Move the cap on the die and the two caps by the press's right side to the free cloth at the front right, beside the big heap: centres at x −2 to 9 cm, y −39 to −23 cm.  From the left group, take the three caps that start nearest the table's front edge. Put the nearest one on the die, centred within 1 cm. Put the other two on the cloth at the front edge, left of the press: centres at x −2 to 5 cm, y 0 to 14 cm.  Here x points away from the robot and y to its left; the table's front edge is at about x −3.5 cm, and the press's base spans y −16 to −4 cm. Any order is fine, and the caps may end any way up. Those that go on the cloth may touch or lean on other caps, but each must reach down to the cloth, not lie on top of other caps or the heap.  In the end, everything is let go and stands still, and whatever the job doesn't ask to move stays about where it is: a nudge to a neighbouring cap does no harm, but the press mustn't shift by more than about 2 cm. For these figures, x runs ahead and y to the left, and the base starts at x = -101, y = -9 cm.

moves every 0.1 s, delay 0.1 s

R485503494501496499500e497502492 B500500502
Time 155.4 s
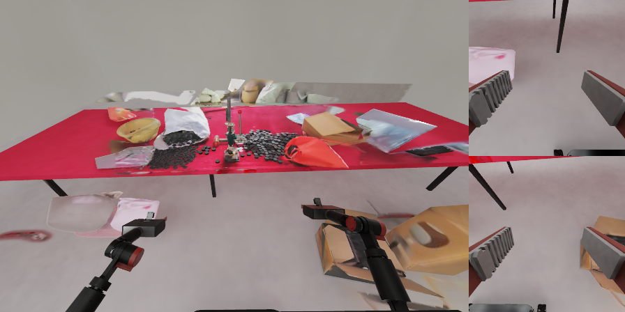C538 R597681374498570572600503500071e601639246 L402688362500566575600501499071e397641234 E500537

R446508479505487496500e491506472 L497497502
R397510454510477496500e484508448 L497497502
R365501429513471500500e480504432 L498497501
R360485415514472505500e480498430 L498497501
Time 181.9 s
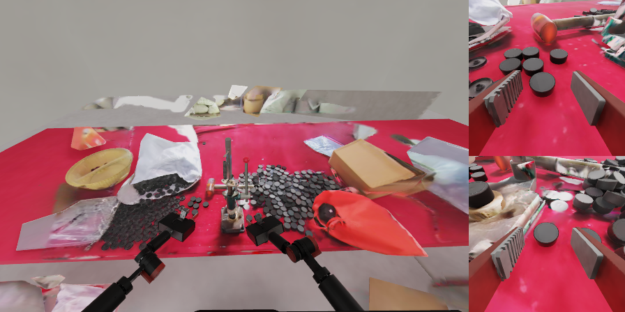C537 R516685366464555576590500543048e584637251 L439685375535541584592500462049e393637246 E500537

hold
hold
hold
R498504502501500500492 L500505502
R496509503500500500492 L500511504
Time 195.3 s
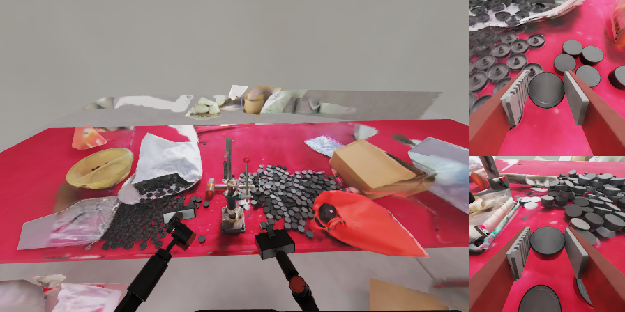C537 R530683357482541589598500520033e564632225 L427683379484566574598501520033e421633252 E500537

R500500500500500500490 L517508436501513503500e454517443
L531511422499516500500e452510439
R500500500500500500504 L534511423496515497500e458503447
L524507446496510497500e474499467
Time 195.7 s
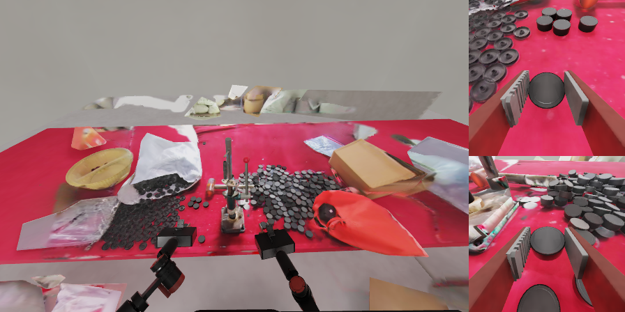C537 R530683357482541589598500520033e564632225 L438686348500567575600501499033e406638233 E500537

R500500500500500500490 L509503478498504498500e490499487
L501501496
R500500500500500500504
hold
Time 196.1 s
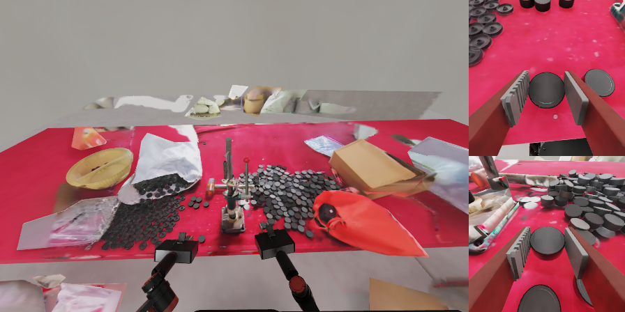C537 R530683357482541589598500520033e564632225 L441687343504568573600499495033e401638227 E500537

R500500500500500500490
R500506500 L500503500
R500512501500500500504 L499505500
R501513501 L499506500
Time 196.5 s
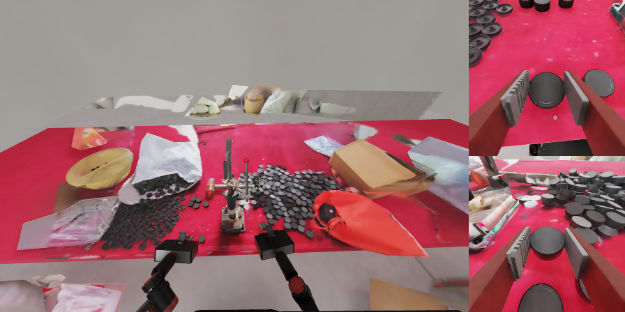C537 R530685357482541589598500520033e566633226 L441687343504568574600499495033e401638227 E500537

R501513501500500500490 L500506500
R501509501 L500504500
R501503500500500499516 L500502500500499500516
R500501500500500500516 L500501500500499500516
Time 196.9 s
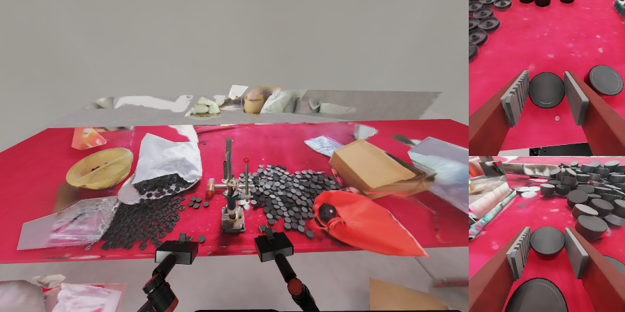C537 R530689357482541589598500520039e570634228 L440689343503568574600500496040e401637226 E500537

R500495499500500500509 L500495498500500500509
R500489497 L500489496
R500487495 L501488495
R499488495 L501488495
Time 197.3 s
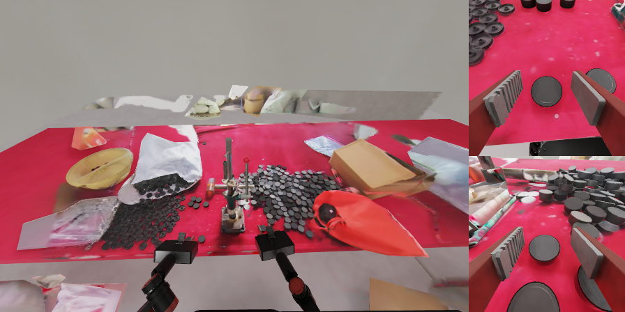C537 R531685357482541590598499520048e567633226 L440685342503567574600499496049e402637225 E500537

R499489496 L501489496
R500490493500500501522 L500491493500500500522
R502491490500500501522 L499491491500500500522
R502492490500500500512 L499491490500500500512
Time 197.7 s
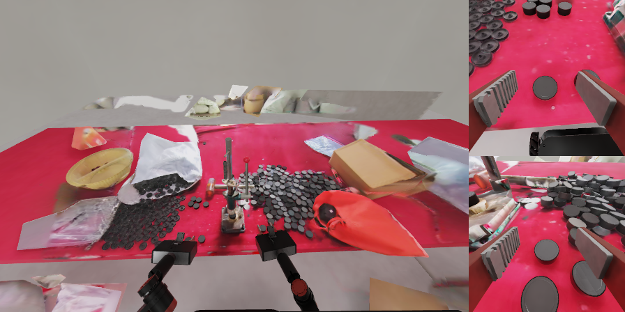C537 R531680354482540590598500520069e563631221 L440681339504567574600499496070e402637223 E500537

R501492490 L500491489
R502492490 L500492489
R502492489 L499492490
R501494492 L499494493
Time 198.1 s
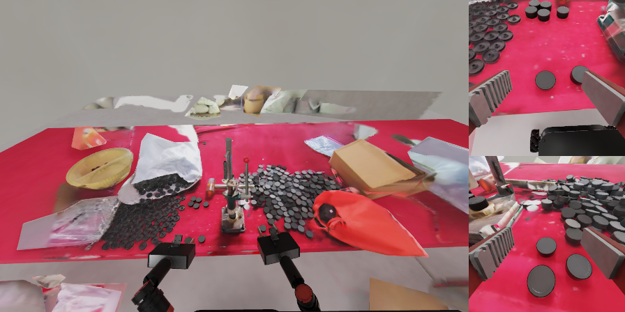C537 R532676350482540590598500520070e561629216 L440677335504567574600499496070e401636220 E500537

R500498497 L500498497
hold
hold
hold
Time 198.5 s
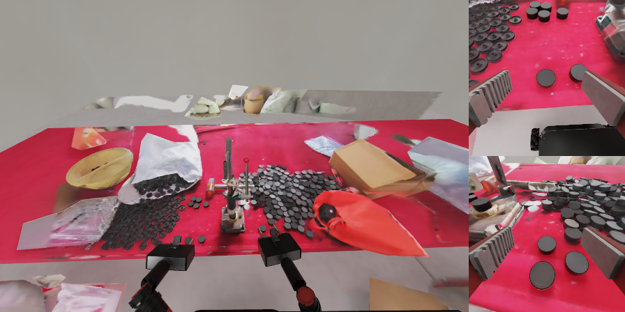C537 R532676349482540590598500520070e560628214 L440676334504567574600499496070e401636219 E500537

hold
hold
hold
hold
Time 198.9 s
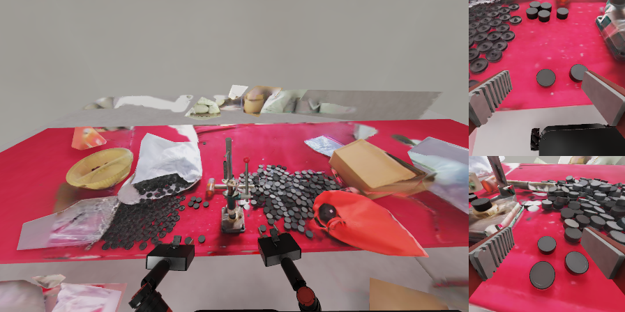C537 R532676349482540590598500520070e560628214 L440676334504567574600499496070e401636219 E500537

hold
hold
hold
hold
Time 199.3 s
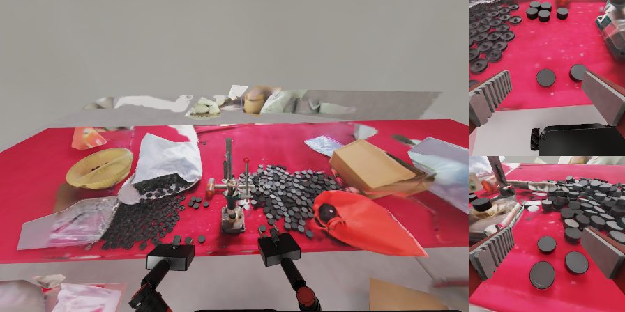C537 R532676349482540590598500520070e560628214 L440676334503567574600499496070e401636219 E500537

hold
hold
hold
hold
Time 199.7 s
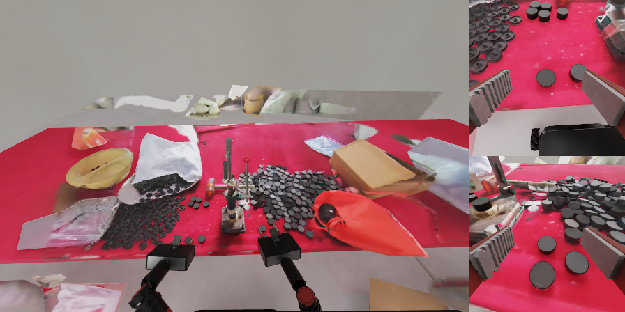C537 R532676349482540590598500520070e560628214 L440676334503567574600499496070e401636219 E500537

done
